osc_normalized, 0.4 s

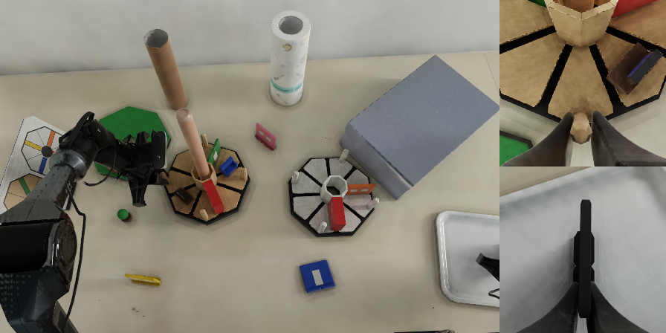R 167 -520 26, 47 -29 -84, -52 -85 0, 6. L 394 217 59, 0 -41 -91, -100 -1 0, 13. Camera 70 22 865, 39 0 -92, -5 -100 -2

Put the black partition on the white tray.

[0.003, -0.004, 0.004, 0.000, 0.000, 0.000, 1.00, 0.000, 0.000, 0.000, 0.000, 0.000, 0.000, 1.00]
